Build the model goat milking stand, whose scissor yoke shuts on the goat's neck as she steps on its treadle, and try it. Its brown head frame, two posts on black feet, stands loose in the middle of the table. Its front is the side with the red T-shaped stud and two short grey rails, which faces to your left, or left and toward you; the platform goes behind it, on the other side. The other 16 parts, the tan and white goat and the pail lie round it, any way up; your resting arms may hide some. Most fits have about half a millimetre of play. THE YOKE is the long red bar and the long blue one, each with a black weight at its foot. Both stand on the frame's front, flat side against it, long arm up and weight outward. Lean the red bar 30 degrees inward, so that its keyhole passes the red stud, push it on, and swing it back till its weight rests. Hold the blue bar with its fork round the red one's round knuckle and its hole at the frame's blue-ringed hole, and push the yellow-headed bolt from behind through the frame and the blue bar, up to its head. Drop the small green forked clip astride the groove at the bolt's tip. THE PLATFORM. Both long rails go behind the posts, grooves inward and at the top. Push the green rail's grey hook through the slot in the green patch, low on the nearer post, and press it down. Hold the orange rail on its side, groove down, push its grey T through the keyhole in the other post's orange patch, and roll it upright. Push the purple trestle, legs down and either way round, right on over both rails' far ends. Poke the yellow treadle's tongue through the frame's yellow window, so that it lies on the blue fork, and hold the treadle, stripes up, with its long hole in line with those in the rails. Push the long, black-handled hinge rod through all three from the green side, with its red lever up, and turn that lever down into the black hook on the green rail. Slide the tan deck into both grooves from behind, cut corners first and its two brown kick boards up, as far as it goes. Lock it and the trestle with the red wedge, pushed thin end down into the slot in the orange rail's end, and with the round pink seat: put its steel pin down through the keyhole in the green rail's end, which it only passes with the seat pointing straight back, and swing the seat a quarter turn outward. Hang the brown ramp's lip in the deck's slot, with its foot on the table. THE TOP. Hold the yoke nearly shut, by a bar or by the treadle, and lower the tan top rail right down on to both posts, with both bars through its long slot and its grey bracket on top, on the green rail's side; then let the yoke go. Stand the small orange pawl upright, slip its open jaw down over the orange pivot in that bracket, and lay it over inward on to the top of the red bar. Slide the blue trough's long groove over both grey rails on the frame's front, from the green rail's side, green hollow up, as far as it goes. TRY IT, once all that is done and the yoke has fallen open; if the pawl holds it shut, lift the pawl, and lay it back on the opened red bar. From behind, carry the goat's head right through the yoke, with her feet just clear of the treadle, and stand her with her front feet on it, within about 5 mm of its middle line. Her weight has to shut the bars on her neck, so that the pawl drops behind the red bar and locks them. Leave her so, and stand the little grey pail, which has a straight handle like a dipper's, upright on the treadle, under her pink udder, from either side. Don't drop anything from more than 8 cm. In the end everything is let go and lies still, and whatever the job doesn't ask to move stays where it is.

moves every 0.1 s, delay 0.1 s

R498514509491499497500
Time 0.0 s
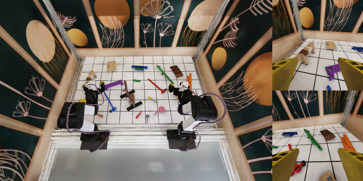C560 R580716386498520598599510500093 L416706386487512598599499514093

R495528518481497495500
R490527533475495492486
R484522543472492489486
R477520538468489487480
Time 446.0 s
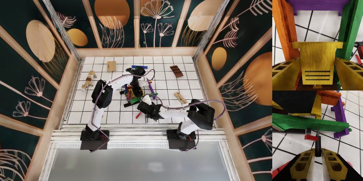C560 R520731348492573568593480532014 L501728375517598502532497405075

R494498508
R494497509501500503490
R494498508501501503490
R494498508502501503490
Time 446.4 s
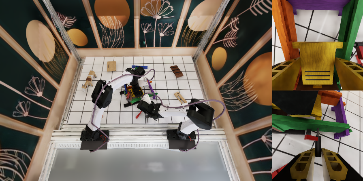C560 R520731349492574567592480533014 L501728376517598502533497406075

R495498507502501503490
R496498505502501503490
R496498504502501504490
R496498504502501504490
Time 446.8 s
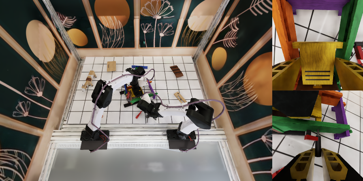C560 R520731350493574566592479533014 L501728376517598502533497406075

R496498504502501504490
R496498504502501503490
R496498504502501504490
R496498504502501504490
R496498504502501503490
R496498504502501503490
R496498504502501504490
R496498504502501504490
R496498504502501503490
R496498504502501503490
R496498504502501504490
R498500502501502502490 L501500500
R501502499500502500490 L501499501502503501490
R500501500 L501499501502503501490
R499501500501502501490
R498501502
R498501503
R497501504
R496501504
R496500505502501502490
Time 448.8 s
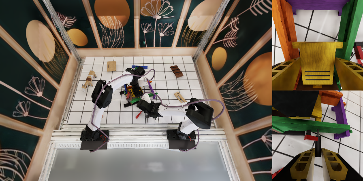C560 R520731350493575566592479533014 L501728376517598503533497406075

R497500504502501502490
R497500505502501502490
R497501506502501502490
R497501505502501502490
R497502504502501502490
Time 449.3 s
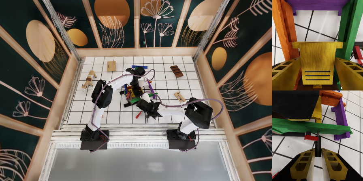C560 R519732351494574567592479532014 L501728376517598503532497405075

R498501503
R498501503
R498500502
R499501502
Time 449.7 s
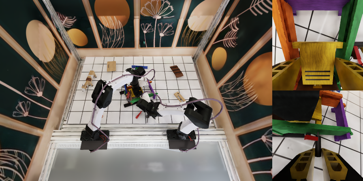C560 R519732352493574567592479532014 L501728376517598503532497405075

R499500501
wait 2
R498500502
R498501503
R497500504
R496500505
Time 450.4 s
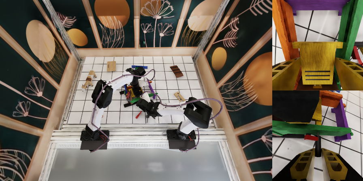C560 R519732352493574567593479532014 L501728376517599503532498405075

R496500507
R496500508
R497500508
R498501507
R498501506
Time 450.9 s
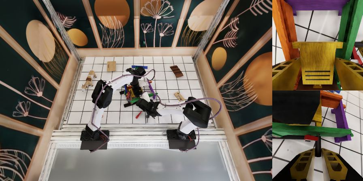C560 R518732353493573568593479532014 L501728376517599503532498405075

R498501506
R498501505
R498501505
R498501505
R498501505
R498501505
R498501505
R498501505
R498501505
R498501504
R498501504
R498501504
R499501504
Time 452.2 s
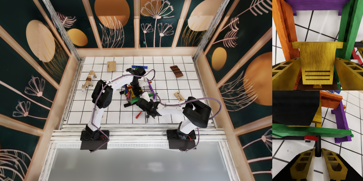C560 R518732353493573568593479532014 L501728376517599504532498405075

R499501504
R499501504
R499501503
R499501503
R499501503
R499500503
R499501503
R499501503
R499500503
R499501503
R499501503 L500500500500500500490
R499501503
R499501503 L500500500500500500514
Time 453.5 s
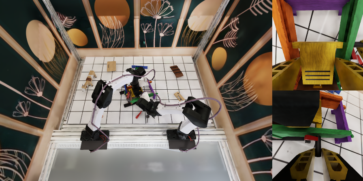C560 R518732354493573568593480531014 L501728376516599504532498405075

R499501503
R499501503
L498502499499497501491
L496499498498497501491
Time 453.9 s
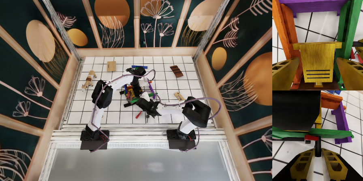C560 R518732354493573568593480532014 L502728376517599504528499404085

L496499499498496501495
L496499499498496500500
L496499499498496500500
L496499499498496500500
L496499499498496500500
L496499499498496500500
L496499499498496500500
L497499499498497500500
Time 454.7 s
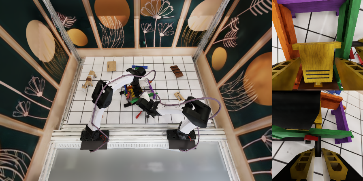C560 R518732354493573568593479532014 L502728375516599504528500404079

L497499499498497500500
L497499498
L497499498
L497499498
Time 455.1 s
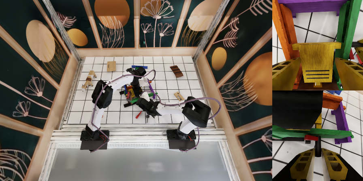C560 R518732354493573568592479532014 L502728375516599504530499405079

L497499499
L497499499
L497499498
L498500499
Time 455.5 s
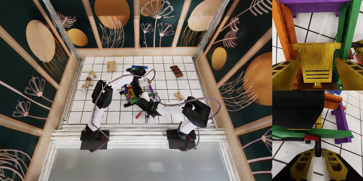C560 R518732354493573568592479532014 L502728375517598504531498405079

L499500500500500501500
L500500500
hold
hold
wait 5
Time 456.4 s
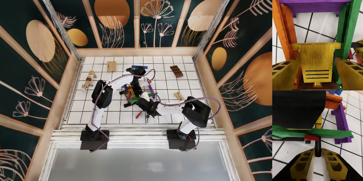C560 R518732354492573568592479533014 L501728375517599503532498405079

R501501500
R501500500500501500490
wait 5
L502501500
hold
L502501500
L502501500
hold
L502501500
L502501500
L502501500
L502501500
hold
L500499496497502499500
L500499496497502499500
L501499496497502499500
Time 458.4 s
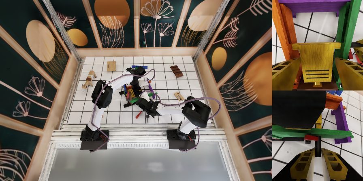C560 R517732354492573568592479533014 L501727375517599503532497405079

L502499496498502499500
R502500500 L503500497498503499500
R503500500 L503500497498503499500
R503500500 L503499496498503499500
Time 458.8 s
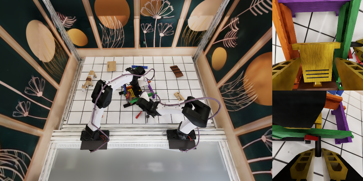C560 R517732354491573568592479534014 L500727375516599502532496405079

R503500500 L503500497498502499500
R503500500 L503500497499503499500
R503500500 L503500497499503499500
R503500500 L503500497499503499500
R503500500 L503500497499503499500
R503500500 L503500497499502499500
R503500500 L503500497499503499500
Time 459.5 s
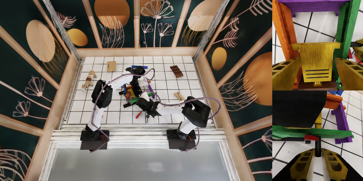C560 R517732354491573568592479534014 L500727375516599502532496405079

R503500500 L502500498499502499500
R503500501 L501500499500501500500
R503500501 L500500500500500500500
R503500501
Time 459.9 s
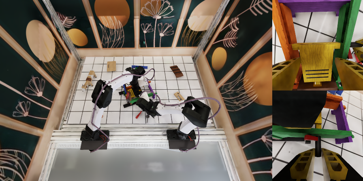C560 R517732354491573568592480533014 L500727375517599501532496405079

R503500501
R503500501
R503501501
R503500501
R503500501
R503500501
R502500501
R502500501
R502500501
R502501501
R502501501
R502500501
R502500501
R502500500
R501500500
R500500500500500500490
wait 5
L500498500498500499500
L499496500495500498500
L499492501493500498500
L498489501492501497500
L496486503494501498500
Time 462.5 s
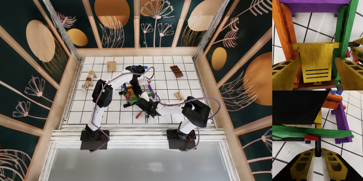C560 R517732354492573568592480533014 L501726375518598497533491406079

L493484505495501498500
L492481508
L492481519503501500500
L491481528507500500500
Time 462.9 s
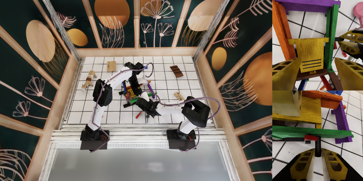C560 R517732354492573568592480533014 L500720371520597486532480408078

L491479532508500500500
L496466538517494498500
L501454543525487496500
L504443563537472489500
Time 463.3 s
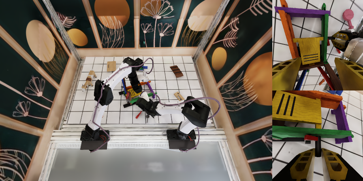C560 R517732354492573568592480533014 L500710371522596483531477408078

L507425585549458482500
L502411594554454476506
L497405597555454472506
L484408595551454471505
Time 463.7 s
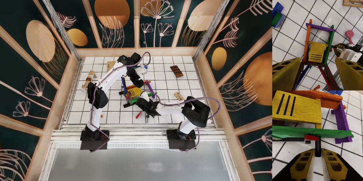C560 R517732354492573568592480533014 L501695380533594513555492417082

L474408594548454470500
L455413595545453472500
L441415592543453474500
L428433586537456480505
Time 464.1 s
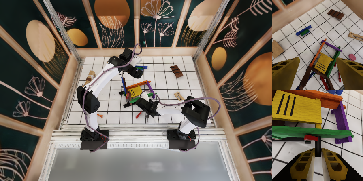C560 R517732354492573568592480533014 L497683392540581543576496435085

L421448582532459486505
L418467577527463492505
L417480573523466496500
L420492569520469499500
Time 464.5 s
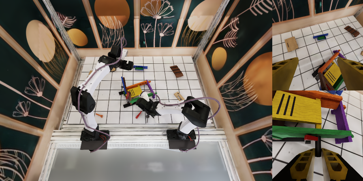C560 R517732354492573568592480533014 L475681409529573562593493465092

L422502568518471502500
L427518568516473503500
L429529566515475505500
L435535564516476505500
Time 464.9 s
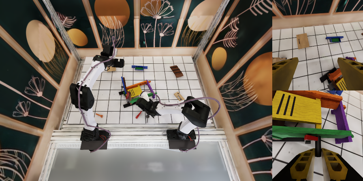C560 R517732354492573568592480533014 L457691419517575563598492483092

L441535564519477505500
L451538562520480505500
L458541560521481506500
L465542556521484506500
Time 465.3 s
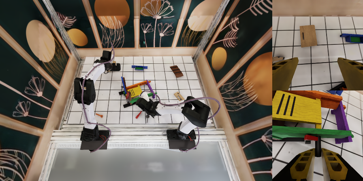C560 R517732354492573568592480533014 L447714426509580559600494493092

L470541553520485506500
L470527550519486507500
L469515548519487507500
L469494545521487507500
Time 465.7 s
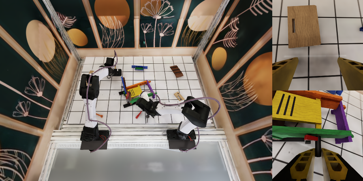C560 R517732354492573568592480533014 L446736429507583555600495496092

L470478544523488506500
L470469545524488506500
L470470543523488506500
L470470542523488506500
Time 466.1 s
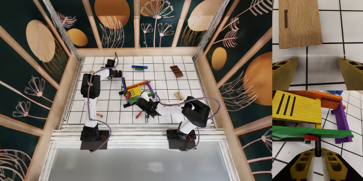C560 R517732354492573568592480533014 L446740430506584554600495496092

L470470542523488506500
L472471540522488506500
L478474536520490505500
L487476531517493504500
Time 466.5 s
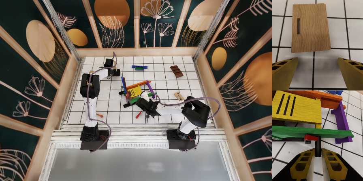C560 R517732354492573568592480533014 L442739433502581558600497500092

L494479525515495503500
L497481521513497502500
L499485517510498501500
L501488513508500500500
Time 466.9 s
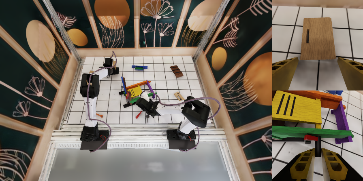C560 R517732354492573568592480533014 L438735438495576565600501506092

L503491509506500499500
L503495506504501499500
L502498502
hold
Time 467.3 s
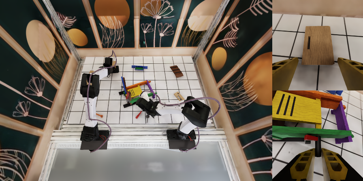C560 R517732354492573568592480533014 L438733441495572570600500507092

L501502498
L501503497
L501503497
L501503497
L501503497
L501503497
L501503497
L501503497
R510498501506502484490 L501503497
R519495503512504469490 L501502498
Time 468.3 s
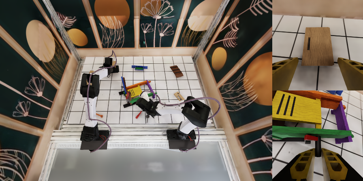C560 R517732354492573568592480533014 L438733441495571570600500507092

R517494502515504461490
R514494503517504458490
R511494502516503461490
R508493501515502464490
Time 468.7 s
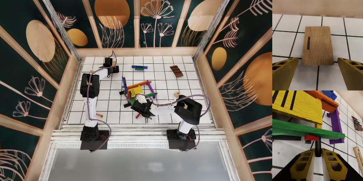C560 R518731354512565575583452529014 L438733441495571570600500507092

R506494501514501468490
R503494500513501471490
R501496500511501476490
R499497500510500480490
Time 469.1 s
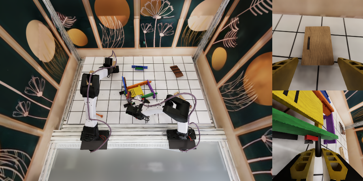C560 R518730355528552580567429523014 L438733441495571570600500507092

R498498500507500485490
R498501499505498486490
R499501499505498487490
R500502498504497488490
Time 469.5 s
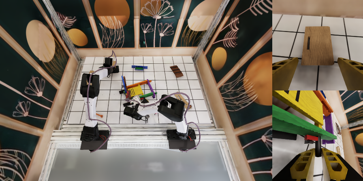C560 R517730355533548581564426518014 L438733441495571570600500507092

R500502499504497487490
R500501498504497487490
R500501499504497487490
R501501499504497487490
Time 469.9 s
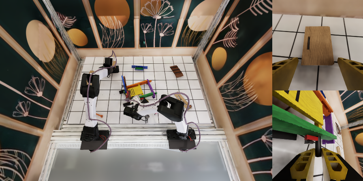C560 R517730355533548581564426518014 L438733441495571570600500507092

R501501499504497487490
R501501498503497488490
R502501498501497491490
R503501498499498493490
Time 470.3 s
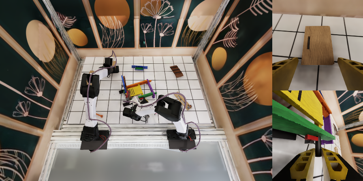C560 R517729356535543584560421515014 L438733441495572570600500507092

R503501498498498495490
R502502498498499496490
R502502498498499496490
R502502498498499497490
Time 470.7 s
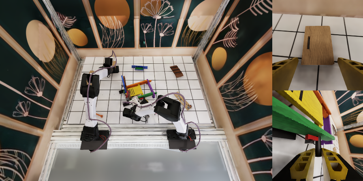C560 R517729356535541584558420515014 L438733441495572570600500507092

R502502498498499498490
R502503498
R502503498
R501501498499500500490
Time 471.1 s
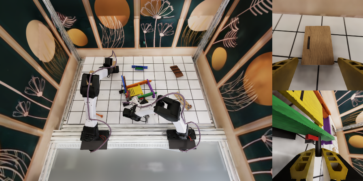C560 R517729356535540584556419516014 L438733441495572570600500507092

R499500499501500502490
R501500499500501501514
R503500498500501501509
R503498493500502501506
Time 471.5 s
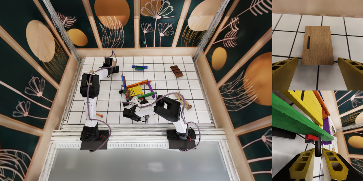C560 R517729356535539585554417516020 L438733441495572570600500507092

R502496488499504504500
R500493482499504505500
R498490480500505507500
R492491479500504509500
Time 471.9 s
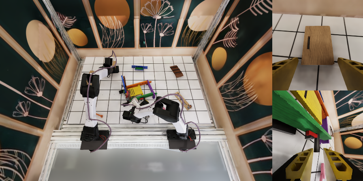C560 R517727352536537586548414517022 L438733441495572570600500507092

R486493480499504511500
R490497487499504511500
R495501492498506511500
R501504496498506510500
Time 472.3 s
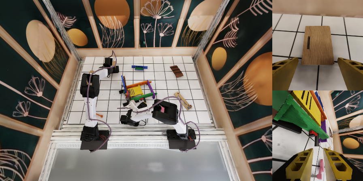C560 R513723347534536587548414517022 L438733441495572570600500507092

R500505497498506511500
R500505498498506511500
R500505497498506511500
R499505498497505510500
